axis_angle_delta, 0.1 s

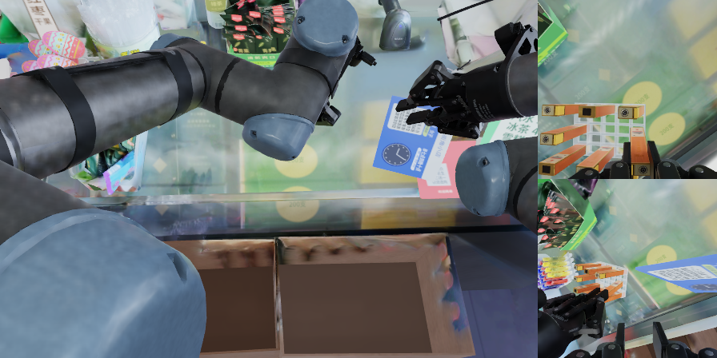R 464 -244 193, 33 55 -77, -40 -66 -64, 28. L 539 -85 86, 27 1 -96, -59 -79 -17, 18. Camera 71 -7 753, 45 -2 -89, -3 -100 1

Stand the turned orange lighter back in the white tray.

right gripper: 2.9
left position: 0.5 0.0 -0.5; rotation: -0.01 1.00 -0.01 3.9; gripper: 0.0
